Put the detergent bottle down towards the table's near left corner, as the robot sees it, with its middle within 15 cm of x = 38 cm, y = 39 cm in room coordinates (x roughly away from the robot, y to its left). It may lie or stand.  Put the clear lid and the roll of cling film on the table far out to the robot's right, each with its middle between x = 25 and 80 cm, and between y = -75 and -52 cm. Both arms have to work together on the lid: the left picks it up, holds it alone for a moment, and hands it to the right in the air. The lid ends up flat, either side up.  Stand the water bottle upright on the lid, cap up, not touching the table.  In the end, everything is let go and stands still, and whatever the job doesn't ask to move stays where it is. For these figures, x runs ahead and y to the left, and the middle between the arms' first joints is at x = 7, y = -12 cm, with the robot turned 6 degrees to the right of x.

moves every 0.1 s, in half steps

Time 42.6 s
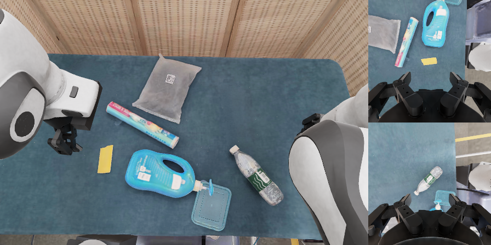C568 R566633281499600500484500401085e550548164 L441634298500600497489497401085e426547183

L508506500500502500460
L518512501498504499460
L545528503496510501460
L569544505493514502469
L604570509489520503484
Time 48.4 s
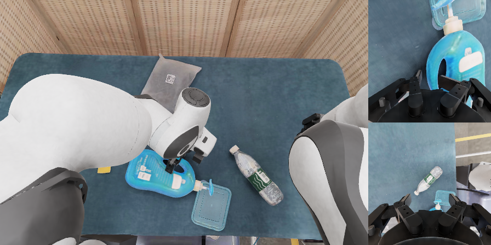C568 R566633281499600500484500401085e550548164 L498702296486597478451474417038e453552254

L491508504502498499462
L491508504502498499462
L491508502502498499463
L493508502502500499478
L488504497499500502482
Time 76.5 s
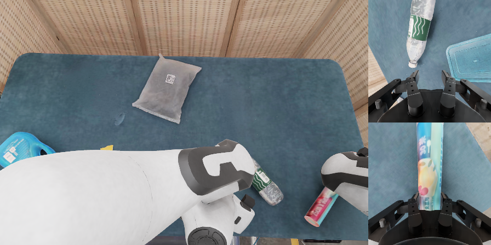C568 R626701273502600498573497431044e577548227 L532686280524584548451553431050e453545236

R499516504 L561544468497506482500
R499506504 L540548484497504489500
L527546491496502493500
L522536496495502494500
L520524497
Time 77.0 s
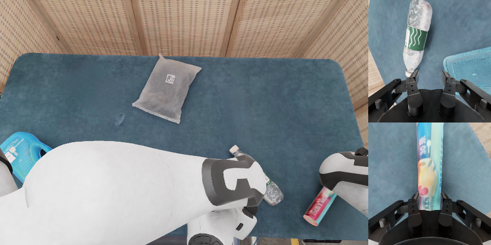C568 R626703274502600498573497431044e579549229 L538691276530583547453556432050e457548241

L520514497
L517510499
L515508498
L513508498
L513508498
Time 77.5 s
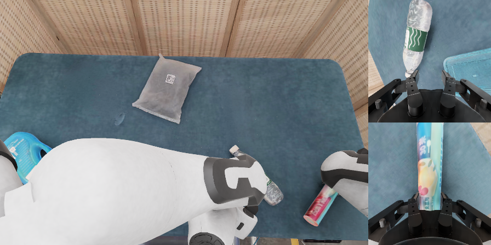C568 R626703274500600500573499432044e579549228 L538691276530583547453556432050e458549242

L513508498
L513508498
L513508498
L513508498
L513510498
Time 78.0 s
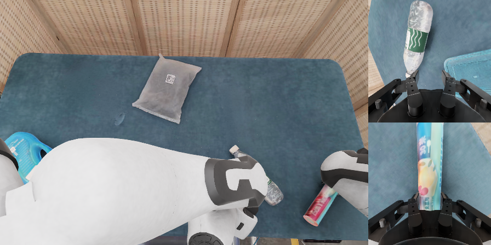C568 R626703274500600500573499432044e579549228 L539691276531583547453556432050e458549242

L509510496
L504508499
L501506502
L499502504
hold
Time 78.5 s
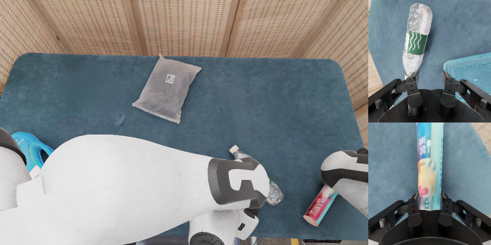C568 R626703274500600500573499432044e579549228 L540692275532583546453556432050e459550244

hold
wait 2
R499502498 L502508501
R499504498 L504516499
R499508498 L507530498
R499510498 L510542495499500502500
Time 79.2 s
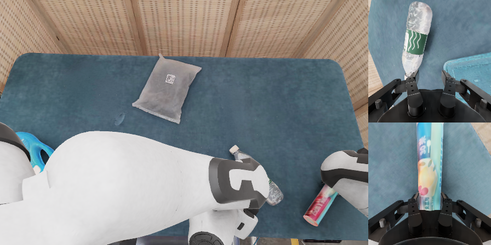C568 R626703274500600500573500432044e579549228 L540694276533582546454557432050e460551245

R499510498500500500523 L509548496
R499510498500500500523 L507548496
R498510499500500500523 L507538498
R498510499500500500517 L505528497
R498498499500500500505 L505516497
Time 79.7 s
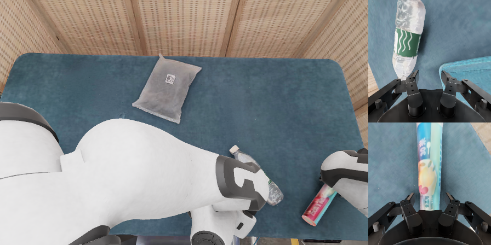C568 R626703274500600500573500431068e579549228 L541701275532583546453556431050e463554251

R498486499 L502510499
R499454498 L498508493
R499420498 L495506490
R498386491 L481506480
R499360483 L467506470
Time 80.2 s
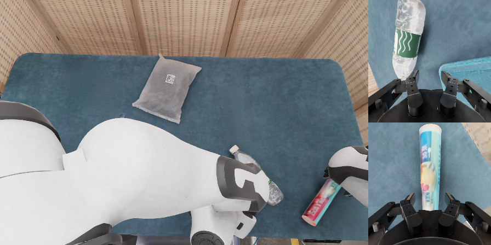C568 R626697274499600500573501431068e576547224 L541701275533583546454556431050e463555251

R497362474 L447508453501498502500
R495376467 L427506442
R491410466 L409502432501496504500
R490442468 L399496431503496505500
R494474471495502496500 L399486440505496504500
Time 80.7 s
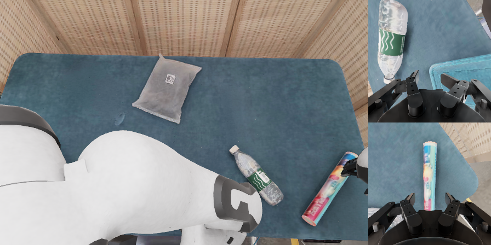C568 R626674273498600502574503433068e564541205 L533704265532584544455554429050e463553248

R496494476495504496500 L404478449508496502500
R500506479495504496500 L414478460508498502500
R501508482495504496500 L422480467508498502500
R503506482495504494500 L435482479508498502500
R503506484495504494500 L448484487508498502500
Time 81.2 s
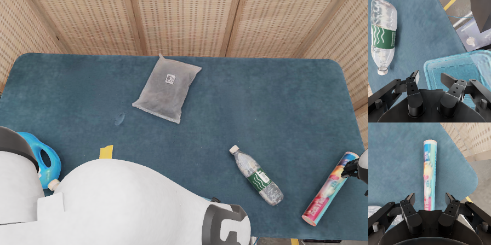C568 R625674272498600502574503433068e563540204 L524703257531584544455554429050e460550242

R504504485495504494500 L460484495506498502500
R504504485495504494500 L467486499506500502500
R504504485495504494500 L471486500506500502500
R504504485495504494500 L471486500506500502500
R504504485495504494500 L471486500506500502500
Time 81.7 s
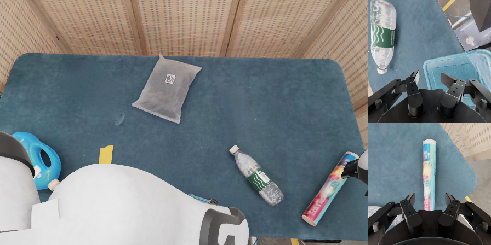C568 R625674271498600501574502432068e563540204 L523703257531584545455554429050e460549241

R504504487497502495500 L471486500506500502500
R501502490 L471486500506500502500
R501500496 L471486500506498502500
L471486500506498502500
L475486501506498502500
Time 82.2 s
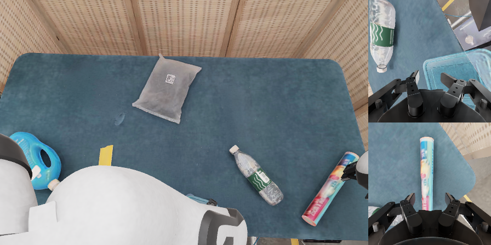C568 R625675270499600499573500432068e563540204 L522703257531584545455554429050e459549241

L480486503
L482486503
L485486502
L485488502
L485488502
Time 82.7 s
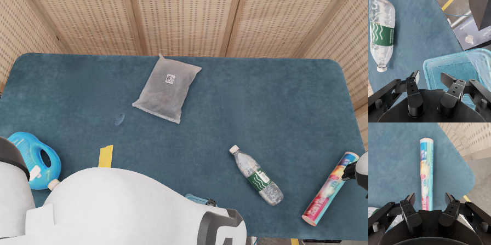C568 R626675270500600500573500432068e563540203 L521703257530584545455554429050e459548240

L485488502
L485488502
L485488502
L487488502
L489488503
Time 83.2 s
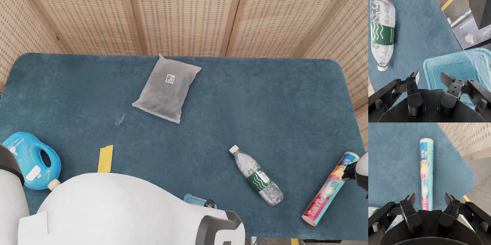C568 R626674270500600500573500432068e562540203 L520702256531583546455555430050e458548239

L493492504
L497496503
L497500503
L499502504
L499502504
L499502504
L494502498
L491502495
L483502487
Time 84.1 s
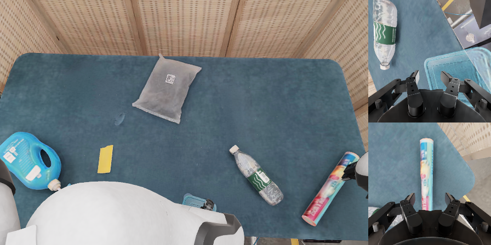C568 R626674270500600500573500432068e562540203 L519701256531583547455556431050e458547237

L476502476
L476502474
L478502475
L486500483
L493500490
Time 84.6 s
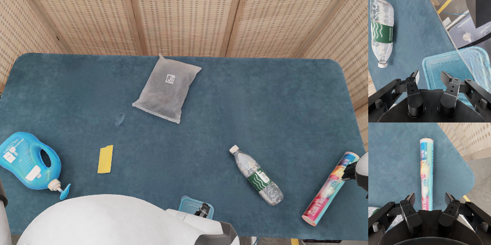C568 R626674270500600500573500432068e562540203 L516701253531583547455556431050e457546234

L498490493
L499478496
L500464492502500499500
L501450488505504497500
L502446478517510490500
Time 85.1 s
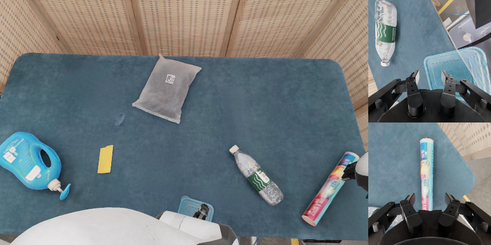C568 R626674270500600500573500432068e562540203 L515698253532582548456558431050e454544229

L503442470528514483500
L494452455538500476500
L486462442548486472500
L480474438545476475500
L479486436538472478500
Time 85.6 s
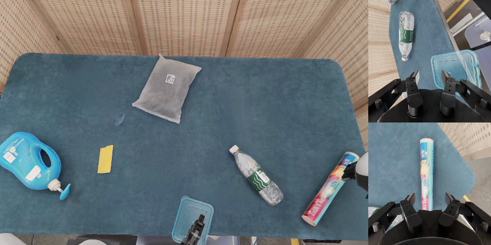C568 R626674270500600500573500432068e562540203 L513690246539561569469580448050e451542215

L472502423518482487500
L462520408503488497500
L459542403490496505500
L465548406487500509500
L475548426489500509500
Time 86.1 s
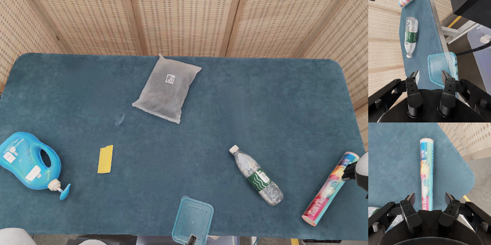C568 R626674270500600500573500432068e562540203 L507690232541554574476584452050e455543212

L484548441491498510500
L489544457491496510500
L495538465491494510500
L500532471491494508500
L505526474491494508500
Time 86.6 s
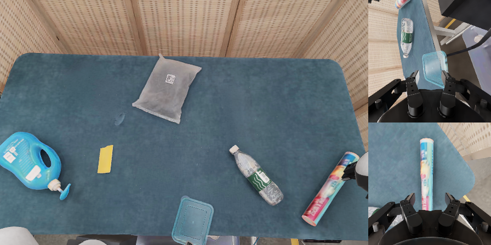C568 R626674270500600500573500432068e562540203 L504693229541555573475584452050e460545215

L507522477492494506500
L507522477492496506500
L506522479494496507500
L506522479494496507500
L506522479494496507500
L505524476491496508500
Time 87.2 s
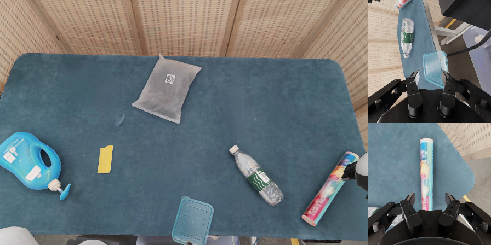C568 R626674270500600500573500432068e562540203 L505693229541554573475584452050e460545215

L505524476491496508500
L502524478491496508500
L499522481493496508500
L499522483493496508500
L498522485493496508500
L498522485493496508500
L498522485493496508500
L498522485493496508500
L495530482493496508500
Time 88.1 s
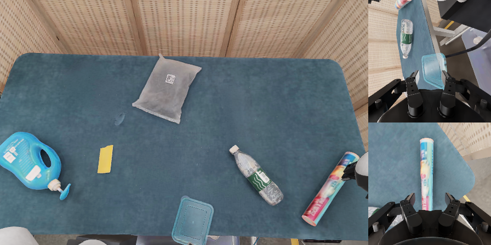C568 R626674270500600500573500432068e562540203 L506693228541555573475583450050e462546216

L490538483495498509500
L490548485496498507500
L493558488
L498558487
L499554487
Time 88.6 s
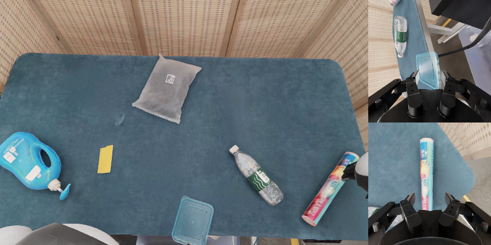C568 R625674270500600500573500432068e562540203 L504700227538557573474582450050e472551222

L499540487
L503524488
L507512490
L509504492
L510502493
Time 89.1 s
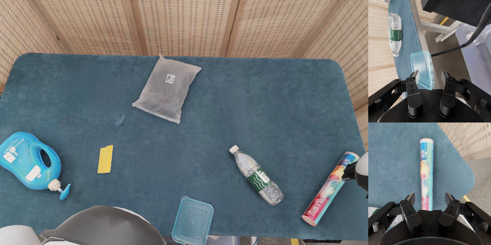C568 R626674270500600500573500432068e562540203 L503703226536558573473581448050e479556225

L510502495
L508502494
L508502494
L508502494
L508502494
L508502494
L507502496
L503502497
hold
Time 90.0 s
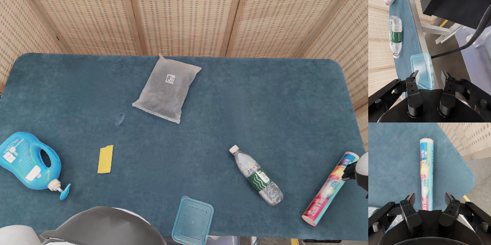C568 R626674270500600500573500432068e562540203 L504703226538558572473581448050e479556225

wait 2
L501504502
L505504506
L508508515
L512512522
L514516529
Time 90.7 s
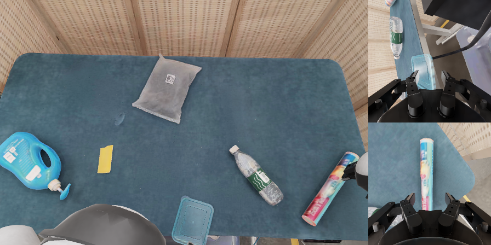C568 R626674270500600500573500432068e562540203 L506704228539558572473582449050e479556226

L515518534
L515520534
L515520534
L511518526
L507516521
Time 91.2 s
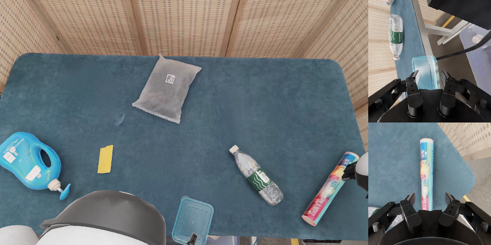C568 R626674270500600500573500432068e562540203 L509706234540557572474582449050e480558229

L503512511
L502508507
L501506502499498504460
L501506502499500504460
L501506502499500504460
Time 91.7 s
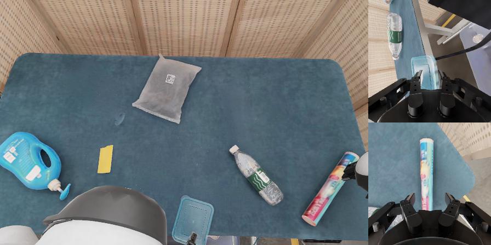C568 R626674270500600500573500432068e562540203 L509707234539558572473582449029e481558230

L501504502499500504466
L504500509501498502476
L504500509501498502476
L504500509501498502476
L504500509
L504500509
L504500509
L504500509
L504500509
L504500509
L504500509
L504500509
L504500509
L504500509
L504500509
L504500509
R490496505498498499477 L504486509504498501490
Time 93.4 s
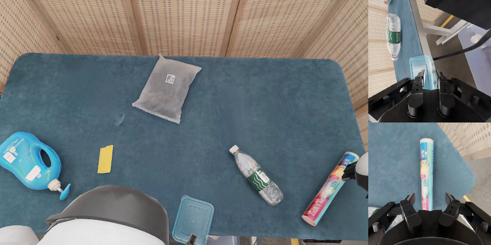C568 R626674270500600500573500432067e562540203 L509707234539558571473581449024e481558230

R480494511498498499477 L504474509506498500490
R451484525496492499479 L504444509512498495490
R425472537494486498494 L502414509517496492490
R391458554493480496500 L500396529524498495478
R365442565492476493500 L498388551532500499480
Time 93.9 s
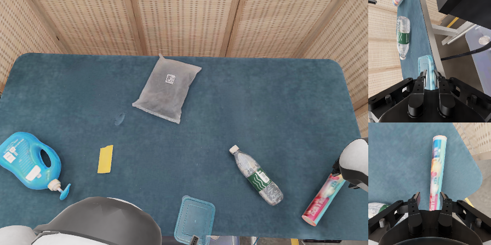C568 R615673277500600496577497437045e560540203 L511699234541551576477586455014e478555227

R347430568492472491500 L493402598541502508484
R341424569492470491500 L488420636549500516488
R344424565492470491500 L484428670554498528491
R349428563492470491500 L484438687553496538492
R351434561492470491500 L485434687545494555492
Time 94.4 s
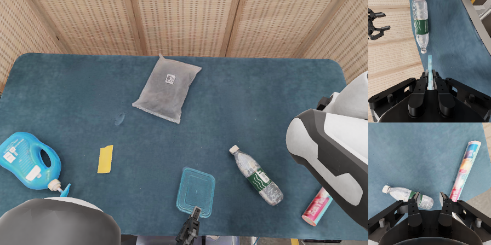C568 R585663292506599490588490453045e554540200 L511687258537530588466593482008e471551226

R351438563492470493500 L488424678536494564492
R350442565490470493500 L494412657523492573492
R348446566489470495500 L501400640515492577492
R346454572487470496500 L505392626509492577492
R345462576485468496500 L504392618506492579492
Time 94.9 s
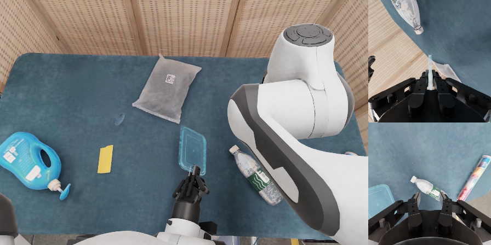C568 R558652302512598488594484470045e550540202 L510678284520531593432572491008e459546228

R346468580485468496500 L496402607505490576492
R347470583483468495500 L494414600502488573492
R346472585483468493500 L493432581501490563492
R345470584483466493500 L495446569497490553492
R350472581483468493500 L495460546497492539492
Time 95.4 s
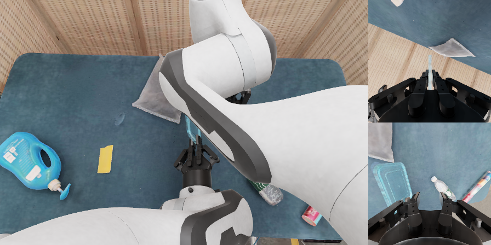C568 R525644316520596483598479494045e548543220 L510664305499530595407535488008e451543226

R354472579485470496500 L496470528496494528492
R376476568487474496500 L497480512496496515492
R395480561488478497500 L497488503495496509492
R427484545490484497500 L496490499494496505492
R451486534492488498500 L496490499494496505492
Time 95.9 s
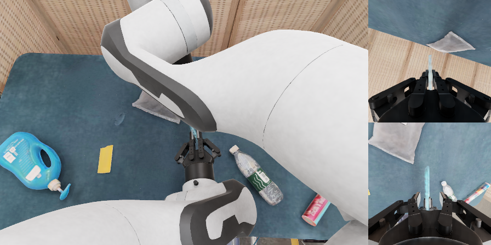C568 R503642326526594479597476511045e544551238 L510662307496530595405527488008e450543226

R473486521494492498500 L496490499494496505492
R490486514 L496490499495496503492
R496486507 L496490499495496503492
R499486504 L496490499495496503492
R499486502 L496490499495496503492
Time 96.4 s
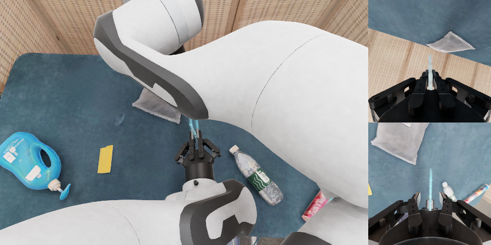C568 R501641328526594478596476512045e543553242 L510662307496530595404527488008e450543226

R498486499 L496490499495496503492
R498488499 L496490499495496503492
R498490499 L501490498
R500492500 L501488498
R500492500 L501488496
